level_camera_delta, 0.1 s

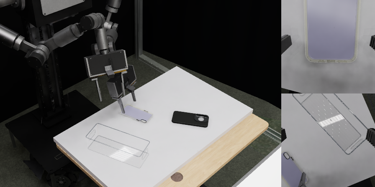R -116 1055 1310, 16 90 -40, -93 1 -36, 92. L -56 1260 1493, 22 97 -12, -51 1 -86, 92. Base. Camera 1300, 0 62 78, 100 0 0

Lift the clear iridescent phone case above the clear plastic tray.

R500500500500500500499 L500501496499501500500 B500500500
